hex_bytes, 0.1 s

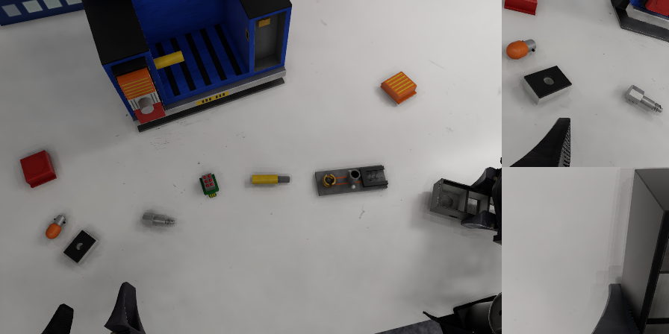R 382 661 187, -25 97 8, -30 0 -95, 52. L -211 569 25, -7 41 91, 90 -36 23, 100. Camera 683, 0 93 37, 100 0 0

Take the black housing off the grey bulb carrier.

80D80282380080080099E800800800800800800000
